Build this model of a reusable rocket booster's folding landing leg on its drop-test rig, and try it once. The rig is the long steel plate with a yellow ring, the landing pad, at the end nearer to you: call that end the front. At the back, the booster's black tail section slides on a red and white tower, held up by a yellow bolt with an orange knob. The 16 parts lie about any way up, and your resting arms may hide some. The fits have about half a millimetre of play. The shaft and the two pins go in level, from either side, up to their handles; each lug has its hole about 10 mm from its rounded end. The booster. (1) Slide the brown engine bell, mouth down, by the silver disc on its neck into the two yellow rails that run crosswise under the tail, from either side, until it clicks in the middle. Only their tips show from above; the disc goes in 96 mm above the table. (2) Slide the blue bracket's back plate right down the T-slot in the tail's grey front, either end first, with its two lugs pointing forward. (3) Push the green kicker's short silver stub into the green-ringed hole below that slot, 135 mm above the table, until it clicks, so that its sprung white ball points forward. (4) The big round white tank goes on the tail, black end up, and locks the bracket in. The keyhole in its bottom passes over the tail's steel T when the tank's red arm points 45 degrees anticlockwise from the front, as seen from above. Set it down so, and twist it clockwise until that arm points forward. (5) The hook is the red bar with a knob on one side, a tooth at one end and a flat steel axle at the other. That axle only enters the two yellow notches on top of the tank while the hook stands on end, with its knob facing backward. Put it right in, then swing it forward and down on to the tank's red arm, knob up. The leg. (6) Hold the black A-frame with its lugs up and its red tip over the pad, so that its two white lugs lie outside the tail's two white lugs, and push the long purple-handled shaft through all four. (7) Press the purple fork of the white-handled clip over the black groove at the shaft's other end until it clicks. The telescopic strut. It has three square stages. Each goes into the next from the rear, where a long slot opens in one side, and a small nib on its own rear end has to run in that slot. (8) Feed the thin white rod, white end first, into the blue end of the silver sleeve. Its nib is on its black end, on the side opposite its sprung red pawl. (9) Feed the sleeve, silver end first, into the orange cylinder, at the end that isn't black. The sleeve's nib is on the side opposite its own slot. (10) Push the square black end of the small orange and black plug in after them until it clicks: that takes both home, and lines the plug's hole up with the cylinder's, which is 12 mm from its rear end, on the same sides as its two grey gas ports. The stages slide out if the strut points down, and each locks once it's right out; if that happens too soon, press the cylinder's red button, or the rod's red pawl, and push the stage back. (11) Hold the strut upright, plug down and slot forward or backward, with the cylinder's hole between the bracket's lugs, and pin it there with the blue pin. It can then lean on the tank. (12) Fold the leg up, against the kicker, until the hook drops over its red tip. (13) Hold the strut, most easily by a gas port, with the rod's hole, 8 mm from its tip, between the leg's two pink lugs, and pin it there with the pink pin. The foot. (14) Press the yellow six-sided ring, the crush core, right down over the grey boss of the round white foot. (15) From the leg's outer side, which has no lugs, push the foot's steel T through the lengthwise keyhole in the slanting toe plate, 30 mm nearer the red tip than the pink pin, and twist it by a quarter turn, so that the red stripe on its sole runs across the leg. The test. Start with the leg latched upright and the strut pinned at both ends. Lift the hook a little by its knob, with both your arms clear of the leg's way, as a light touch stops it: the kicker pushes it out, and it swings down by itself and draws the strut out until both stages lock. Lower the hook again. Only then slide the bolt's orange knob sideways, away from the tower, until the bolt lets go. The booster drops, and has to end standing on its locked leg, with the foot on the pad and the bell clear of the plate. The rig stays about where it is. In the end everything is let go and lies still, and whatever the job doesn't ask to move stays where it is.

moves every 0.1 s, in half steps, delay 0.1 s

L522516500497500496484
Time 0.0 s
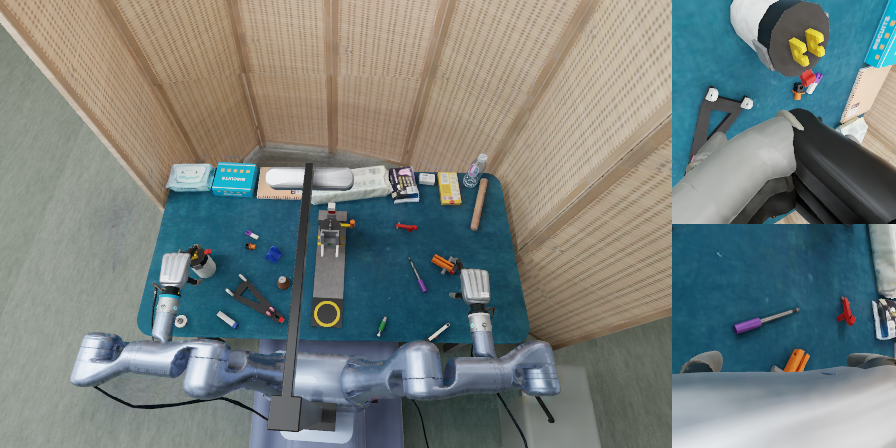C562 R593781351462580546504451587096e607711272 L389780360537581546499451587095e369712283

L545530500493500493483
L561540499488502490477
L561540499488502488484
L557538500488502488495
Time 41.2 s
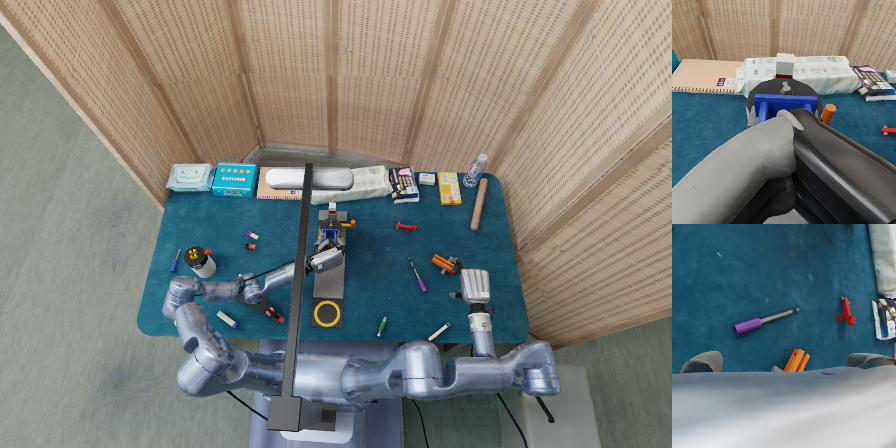C562 R593781351462580546504451587096e607711272 L495781383506546589600493497039e399734323

L497532492491500508490
L497532492491500508490
L497532492493500507490
L496530490493500507490
L498526490491500506490
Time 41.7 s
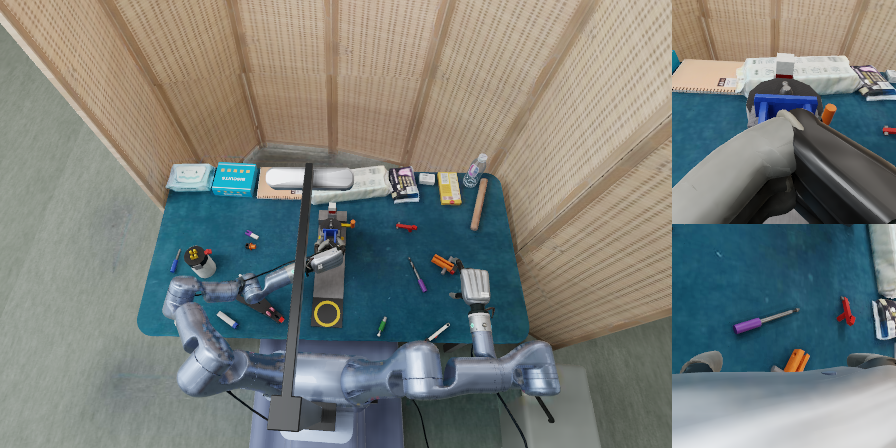C562 R593781351462580546504451587096e607711272 L494781383506546589600494497039e399734322

L498522490491500506490
L498516488493502505490
L499504492
L497502494
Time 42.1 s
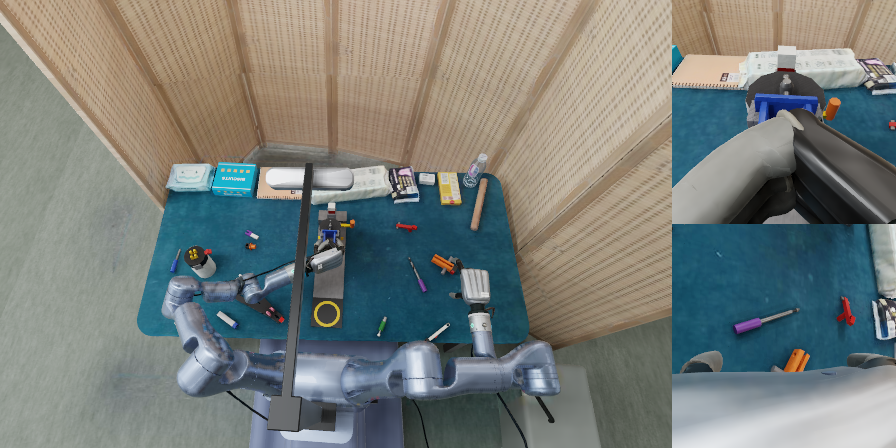C562 R593781351462580546504451587096e607711272 L494783382504549587600496497039e398734322

L499502496
L502502498
L504502497
L504502497
L506502497
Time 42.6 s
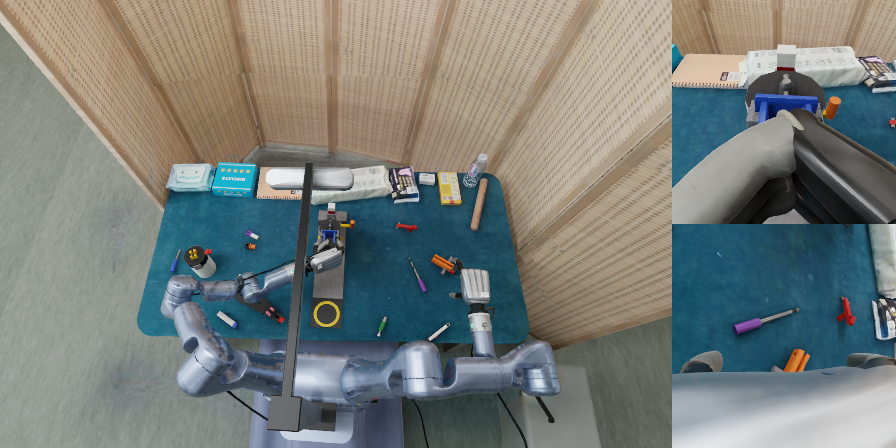C562 R593781351462580546504451587096e607711272 L494783382505549587600496497039e398733323

L505500495
L503500495
L501498496
L501498496
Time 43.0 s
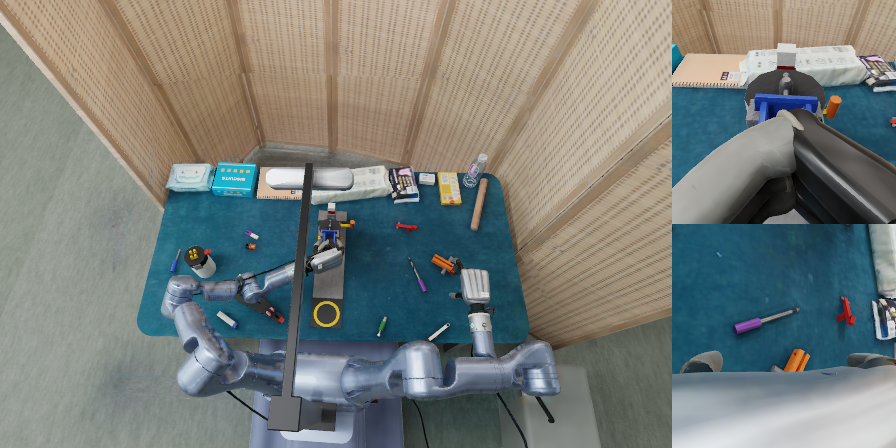C562 R593781351462580546504451587096e607711272 L494783382504549587600497497039e398733323

L501498496
L503498495
L503498495
L501498496
L501498496
L503498495
L503498495
L503498495
L501498496
L501498496
L503498495
L503498495
L503504495
L501508496
L501512496
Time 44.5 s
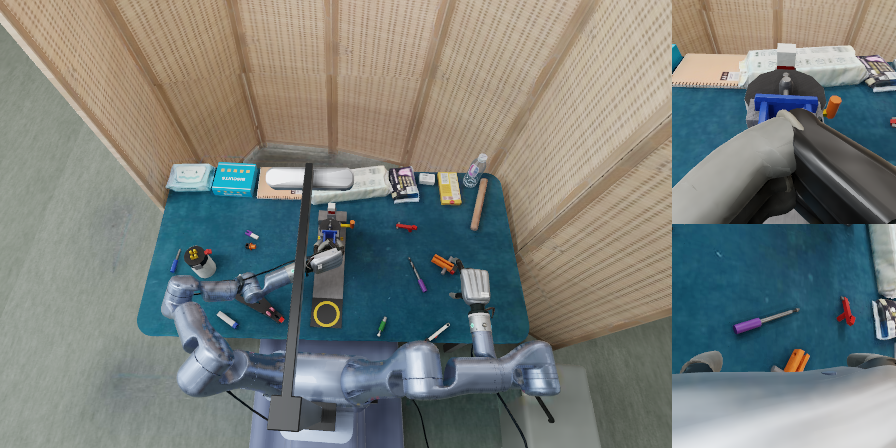C562 R593781351462580546504451587096e607711272 L494783382504549587600496497039e398733323

L501512496
L501514496
L503514495
L503510495
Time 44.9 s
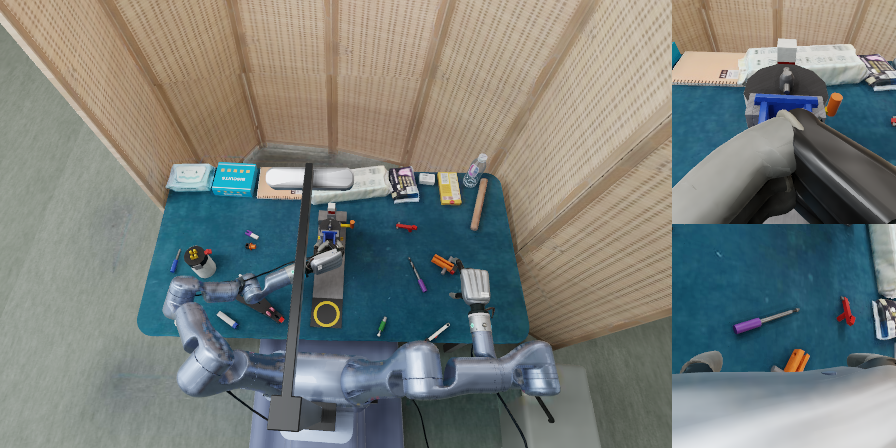C562 R593781351462580546504451587096e607711272 L494785382504549587600496497039e399734323

L501506496
L501504496
L503504495
L503504495
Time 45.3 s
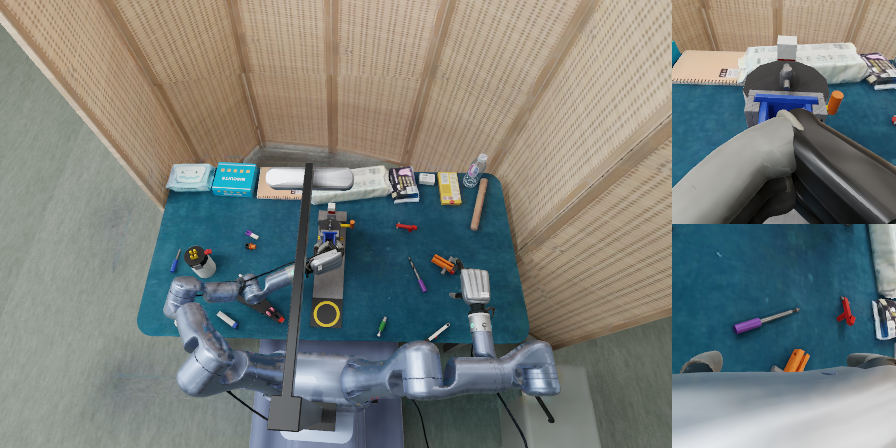C562 R593781351462580546504451587096e607711272 L494786382504549587600496497039e399735323

L501502496
L501502496
L501502496
L501502496
L501502496
L501502496
L501502496
L501502496
L501502496500500500527
L501502496500500500527
L501502496498500500519
L497496505500498500506
L497496507
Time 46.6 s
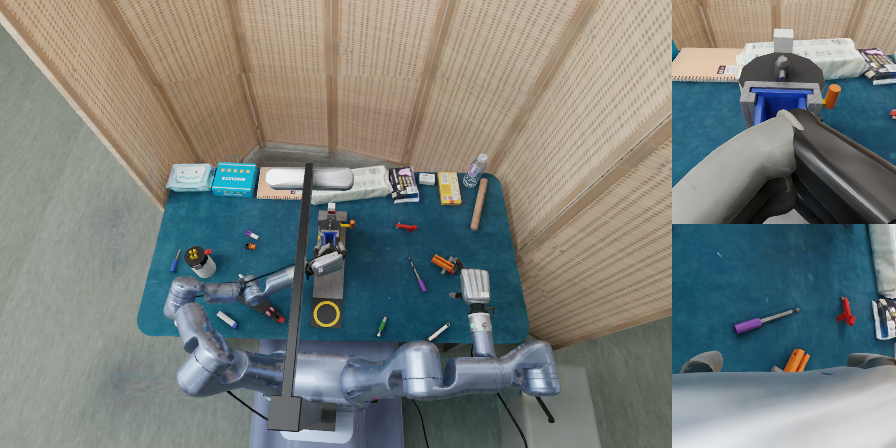C562 R593781351462580546504451587096e607711272 L494787381505550586600497496054e399735322

L499496504
L499498504
L499494492
L499488482
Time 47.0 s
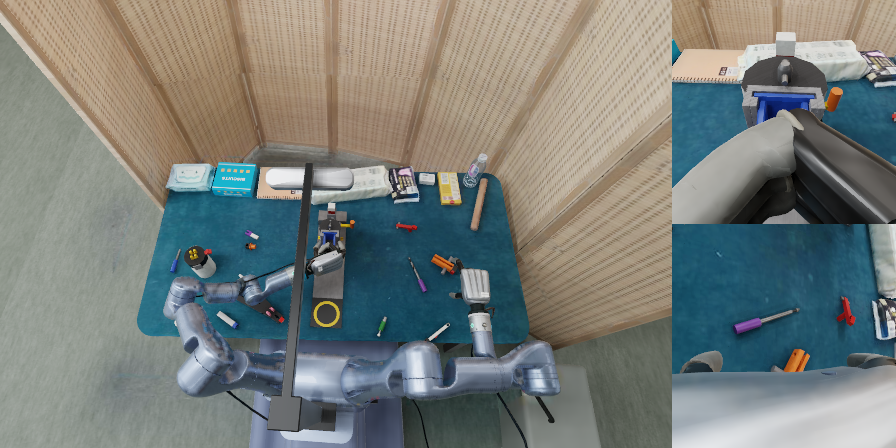C562 R593781351462580546504451587096e607711272 L494786381504549587600497497054e399735322

L500488480
L501490484
L500492486
L500492486
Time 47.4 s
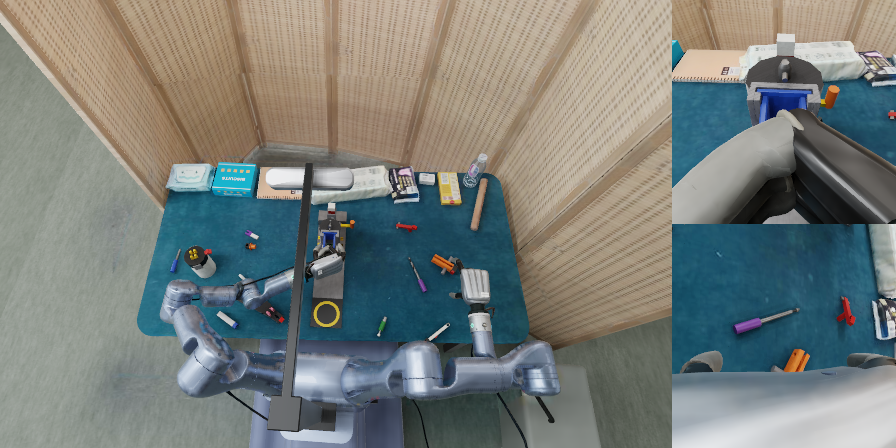C562 R593781351462580546504451587096e607711272 L494784377504549587600497497054e396736320

L500492488
L500492488
L499494492
L499498496
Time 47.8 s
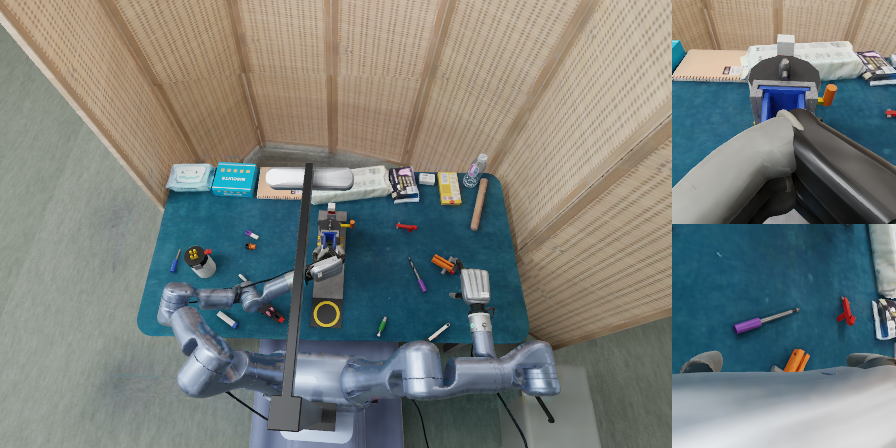C562 R593781351462580546504451587096e607711272 L494783375504550587600497497054e395736319

hold
hold
hold
R478516490496490499483
R456532479491480497483
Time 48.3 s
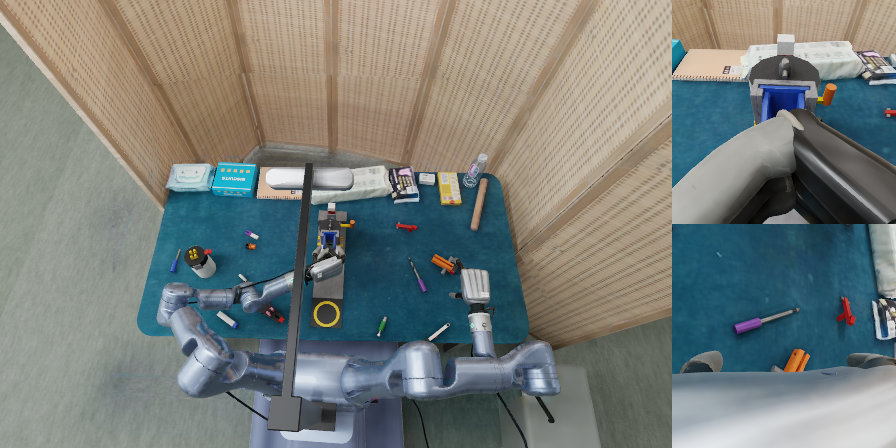C562 R592782350461580546502451587092e607711272 L494783375504550587600497497054e395736318

R443540476487472496478
R443540476485468495484
R467524485491480495495
R471522487491478495485
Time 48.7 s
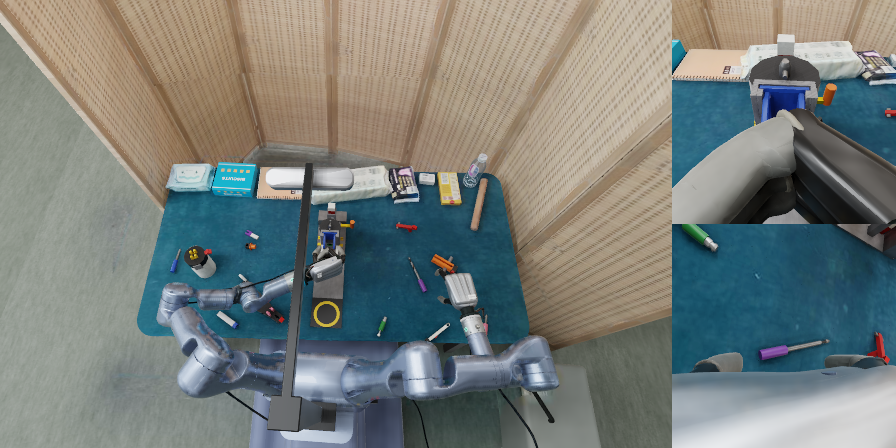C562 R582789346457584532485459590065e607711275 L494783375504550587600497497054e395736318

R460528483487470496484
R454534480485464495478
R456532479484464493484
R458532481484464493495
